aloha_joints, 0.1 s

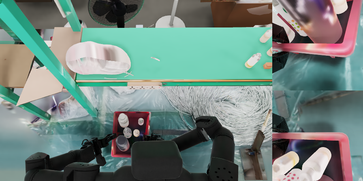R joints -60 -23 129 -105 52 34 49, 273 -14 63, 30 16 -94, 10 97 20, 11. L joints -16 66 -80 -99 -82 10 -2, 290 213 62, 48 -47 -74, -2 83 -55, 17. Camera 50 47 1451, 38 1 -93, 0 -100 -1
[-0.280, 1.149, -1.394, -1.729, -1.428, 0.174, -0.043, 0.18, -1.048, -0.404, 2.253, -1.837, 0.914, 0.598, 0.857, 0.12]

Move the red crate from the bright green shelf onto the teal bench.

[-0.268, 1.132, -1.409, -1.711, -1.452, 0.178, -0.041, 0.00, -1.035, -0.393, 2.255, -1.812, 0.910, 0.591, 0.847, 0.00]
